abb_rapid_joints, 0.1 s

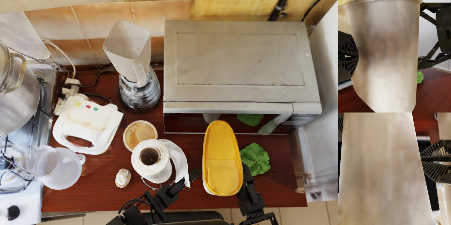R joints 58 -31 7 -136 73 12 -10, 302 -195 159, 95 25 -21, 22 -2 98, 78. L joints 30 22 -23 -130 -88 -22 -15, 278 -79 154, 57 -78 -26, -15 22 -96, 0. Camera 164 22 1084, 33 -1 -94, -3 -100 0
T_ROB_R: MoveAbsJ [58.0,-30.9,6.9,-136.0,72.6,11.6,-10.5], vmax, fine, tool0;
T_ROB_R: g_MoveTo 78.1;
T_ROB_L: MoveAbsJ [29.9,21.6,-23.3,-129.8,-88.0,-22.4,-14.9], vmax, fine, tool0;
T_ROB_L: g_MoveTo 0.0;

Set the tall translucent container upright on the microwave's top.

T_ROB_R: MoveAbsJ [59.2,-31.9,6.9,-138.4,72.3,10.8,-9.8], vmax, fine, tool0;
T_ROB_R: g_MoveTo 76.7;
T_ROB_L: MoveAbsJ [30.0,21.7,-23.7,-131.9,-87.3,-23.0,-16.0], vmax, fine, tool0;
